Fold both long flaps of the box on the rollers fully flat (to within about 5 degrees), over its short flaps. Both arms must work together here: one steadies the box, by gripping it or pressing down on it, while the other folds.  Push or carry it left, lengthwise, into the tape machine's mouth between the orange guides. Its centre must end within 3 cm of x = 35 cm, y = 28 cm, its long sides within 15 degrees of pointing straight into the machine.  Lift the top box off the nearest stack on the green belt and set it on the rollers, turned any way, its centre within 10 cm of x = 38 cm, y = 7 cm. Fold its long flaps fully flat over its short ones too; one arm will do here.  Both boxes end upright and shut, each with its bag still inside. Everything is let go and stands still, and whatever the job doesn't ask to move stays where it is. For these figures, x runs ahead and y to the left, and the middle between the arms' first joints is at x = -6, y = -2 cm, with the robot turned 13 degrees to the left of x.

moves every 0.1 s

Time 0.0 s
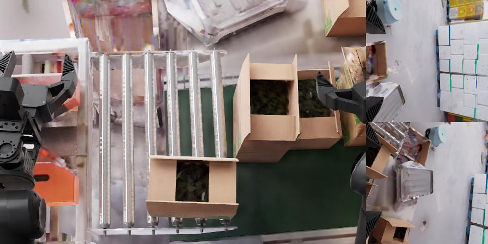C574 R571723345467557575591500541094e575720229 L435726352506528596600498494094e437722209

R493502495499496499500 L503501495499502500495
R486504491498493497500 L507501489498504501495
R472508482497486495489 L513502478496508502484e474494482
R461511475496481493489 L518503470494512503486e466491477
R456513471495478492482e535491496 L521505463493514505474
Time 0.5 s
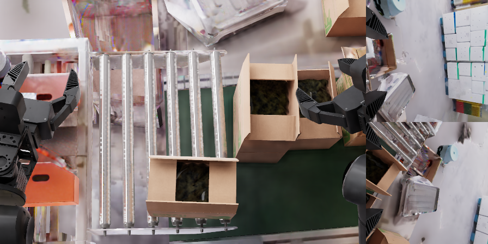C574 R558727337455564563580496560086e583719227 L441727342518534592598500481079e428719203

R454513471495477492487e534489502 L526504459493515504480
R455514470495477491483 L525507458492515504472
R452514469495477492488 L523508459492515504480
R454512470495477492484 L523512460493516504473
R454512470495477492488 L523515460493516504481
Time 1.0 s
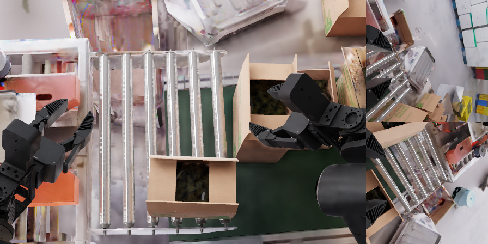C574 R534734322445576535547494588064e595713233 L454731321540548578588502453041e415713192

R455513471495477491484 L523519460492515504472
R455513471495477491488 L524519460492515504480
R457512473496478492485 L522519463492515503478
R458512474496479492489 L520517466493514503486
R469509481497484494490 L515512476495510503484
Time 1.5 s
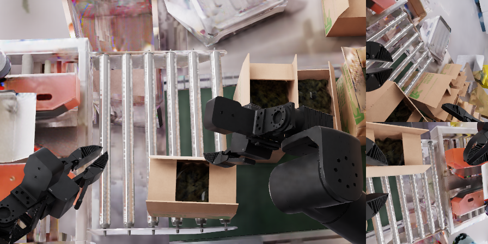C574 R512740308448585506510499599044e595709249 L464740302554560559574500433006e405705187

R479506487498489496494 L511508484497506502491
R490503494499495498500 L505504492498503501500
R496500499 L502502496
hold
hold
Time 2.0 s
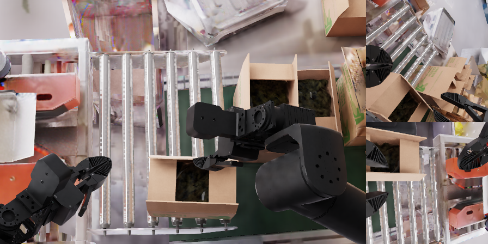C574 R508741306450587502503500600040e593707253 L466742299555562556571500430000e404704187

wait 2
R497508497
R494516494500499500500
R493532493499499498500
R494543496
R495544497499499498500
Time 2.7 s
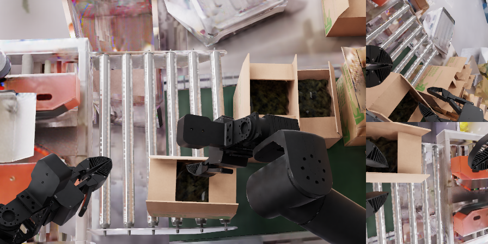C574 R505752305451587502502499600040e591711249 L466742299555562556571500430000e404704187

R496539497
R497527498
R498519497499501499500
R499508504500501499460
R499503507500500500460
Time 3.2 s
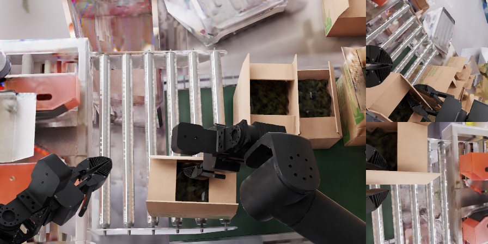C574 R503765305453588501502500600030e588713245 L466742299555562556571500430000e404704187

R500500506500500500470
R501499503500500500489
hold
hold
R496492504
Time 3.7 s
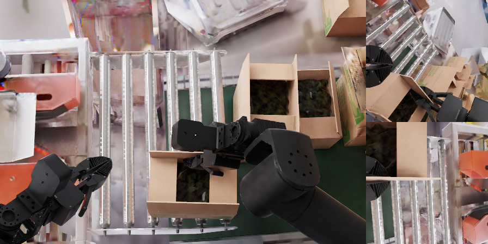C574 R504765306453588501502500600002e587713247 L466742299555562556571500430000e404704187

R493485508
R480485521501499501498
R471489531501498501498
R466493537501497501498
R465495539501496501498
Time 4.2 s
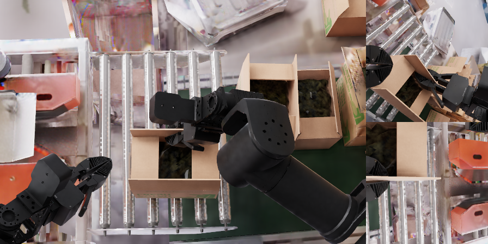C574 R492761319453588499499501600002e576710259 L466742299555562556571500430000e404704187

R465496540501497500498 L501502502500499500500
R465495541500497500498 L502505503500497500500
R467497537 L503510505500495500500
R471499534501498501498e469474528 L505514505500493499500
R481505521e482480520 L506515505500493499500
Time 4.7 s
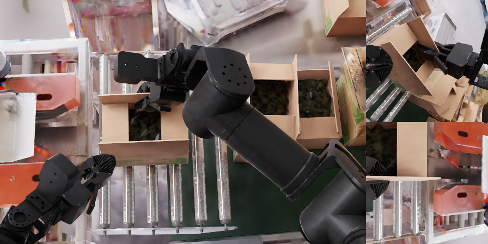C574 R478762335453588496494501600002e559701272 L467745301552562560575500434000e407706187

R491507514 L507516504500494500500
R496506505 L505512504500495500500
R496502501 L504508503500496499500
R497500500 L501504502
R497499500e502496504 L500502500
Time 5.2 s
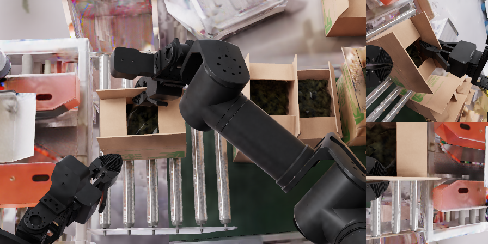C574 R476765339453588497494500600002e557698275 L469750303547561563580500440000e412710186

R498499500e502496504
hold
hold
hold
hold
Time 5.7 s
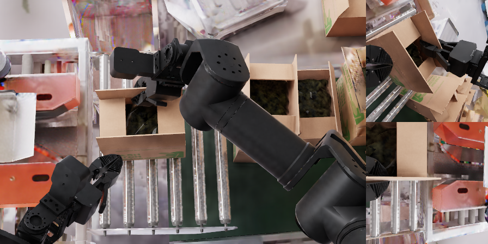C574 R476764339453588497494500600002e557698275 L469750303547561563580500440000e412710186

hold
hold
hold
L500502512
L500503524
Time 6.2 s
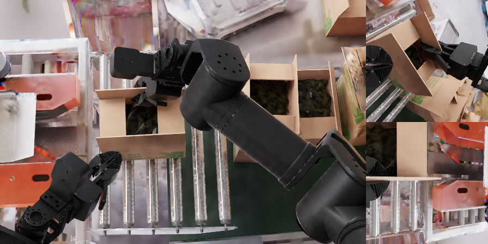C574 R476765339453588497494500600002e557698276 L469750304547561564581500441000e413710187

L500503535
L499503540
Re504494506 L499508531
Re505492507 L500513520
L501517509
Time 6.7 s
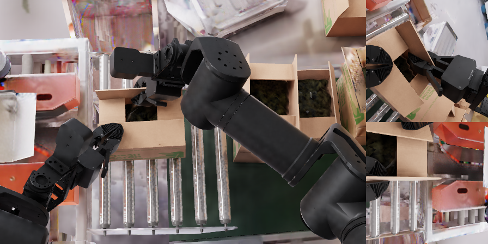C574 R476764339453588497494500600002e558696277 L468755320547561564581500441000e415714201

L501517505
L501514502
L502511501
R499499499500500500514e504493507 L501507500
R499497499500500500513e505492508 L501507498
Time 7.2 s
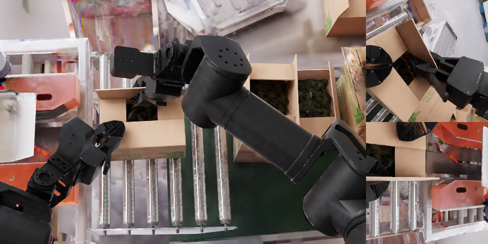C574 R475763339452588497494500600007e560695278 L469758322547560565581500441000e416715202

R502488499500499499520 L500507497
R506484498499501499514 L500507496
R508477495500501501520 L500507496
R510475490500500502515 L500507496
R519487480499500501510 L500506496
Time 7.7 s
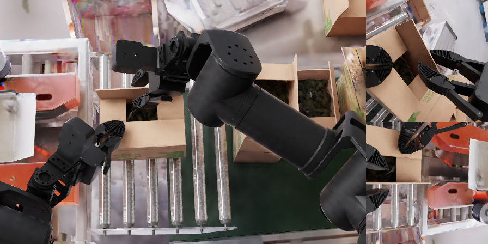C574 R478752336451587498493499600032e566694279 L469758322547560565581500441000e416715202

R524498470499500501505 L500506497
R522513471 L500506497
R515521478 L500506496
R509524486 L500506496
R505523493 L500506496
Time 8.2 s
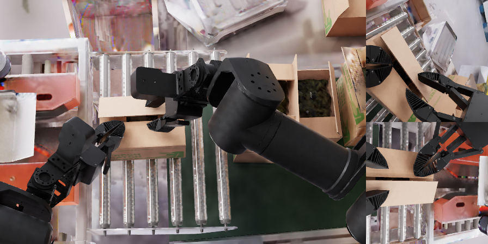C574 R484756327450587497493499600035e576699273 L469758322547560565581500441000e416715202

R503519496 L500506496
R503516496 L500506496
R503511496 L500506496
R503508497 L500506496
R503508497 L500506496
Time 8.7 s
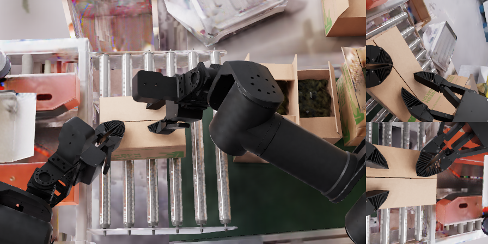C574 R485760327450586497493499600036e576700272 L469758322547560565581500441000e416715202

R503508496 L500506496
R503508496 L500506496
R503508496 L500506496
R503507496 L500506496
R503507496 L500506496
R503508496 L500506496
R503508496 L500506496
R503507496 L500506496
R503507496 L500506496
R503508496 L500506496
R505497496 L500496496498501501500
R507487496 L500485496498503501500
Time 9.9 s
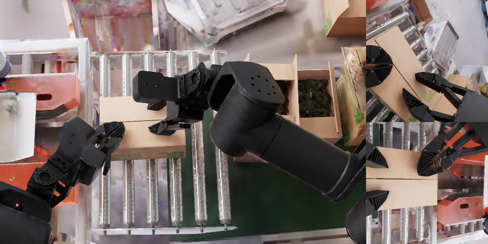C574 R485759326450587497493500600037e578699272 L469758321547562563580500440000e415714202

R515481500499500499508 L499472488499505500500
R522481503500500499508 L498461482502505500500
R540490505500501498513 L496465465502505500500
R551498504500501498509 L496471452501506500500
R547509504500501498510 L496481459500505500500
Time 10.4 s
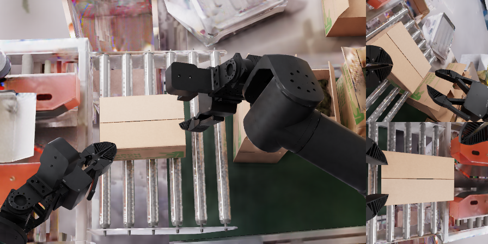C574 R503753328453588498494499600049e589696271 L467744305553562558574499433000e407708193

R535514501499500499507 L498486471500504500500
R518531498499500500505 L499492486
R509546499 L500496496
R499548495 L501497500
R495542496 L501497500
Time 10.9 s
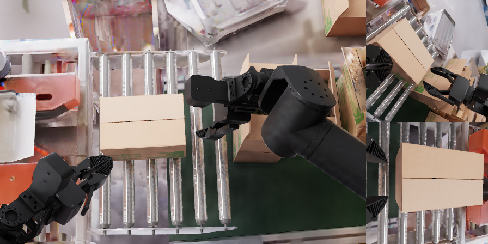C574 R508769328453588498493499600054e591699266 L466742300554562557573499431000e405705187

R487526496 L501497500
R482515495e481509499 L501497500
R473506496e476508501 L501498500
R468504495
R461501493
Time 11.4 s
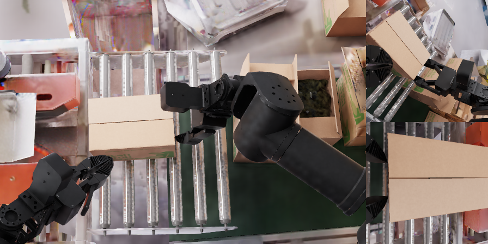C574 R496775327453588498494500600055e580703267 L466741300555562557572499431000e405705187

R459500494
R459500494
R459501495
R462501495
R466501495
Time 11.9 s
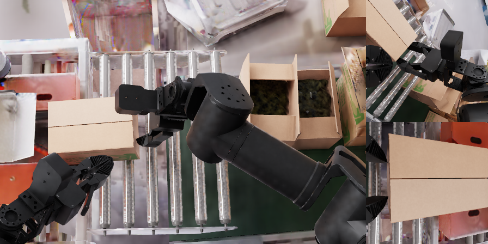C574 R476775326453588497494500600055e564703270 L466741300555562557572499431000e405705188

R476501496
R482501496
R492502498
R496501498e499495505
Re501496505
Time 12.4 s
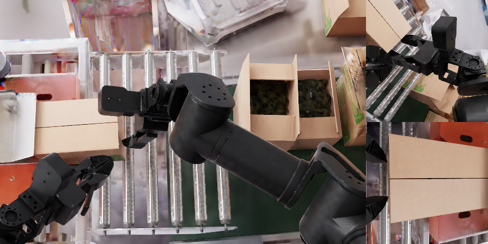C574 R469775325453588497494500600055e559702271 L466741300555562557572500431000e405705188

hold
hold
hold
R506492500500504500500
R511484501501509501500
R520470503502516503500
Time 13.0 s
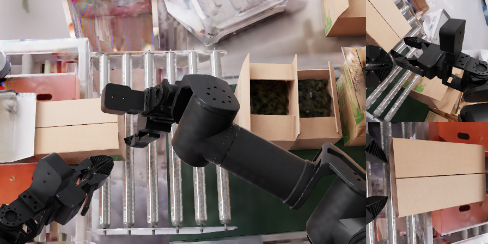C574 R473770325453588503503499600055e562703270 L466741300555562557572499431000e405705188

R527459503503522504500
R532454505504524505493
R533455503504525506493
R539466505504525505492
R543475505503525505495
